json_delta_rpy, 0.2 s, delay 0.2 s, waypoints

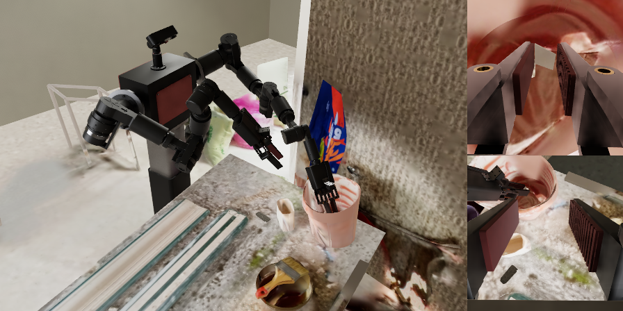R 637 -179 409, 55 33 -76, 45 -89 -6, 45. L 802 16 90, 57 -29 -77, -43 -90 2, 20. Camera 1206 -1297 1281, -46 68 -56, 83 56 0

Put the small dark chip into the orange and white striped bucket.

{"right": {"position": {"x": -1.4, "y": 2.6, "z": -3.9}, "rotation": {"roll": -0.1, "pitch": 0.7, "yaw": -0.5}, "grip": 0.54}, "left": {"position": {"x": 0.0, "y": -0.1, "z": 0.0}, "rotation": {"roll": -0.2, "pitch": -0.2, "yaw": 0.0}, "grip": 0.37}}
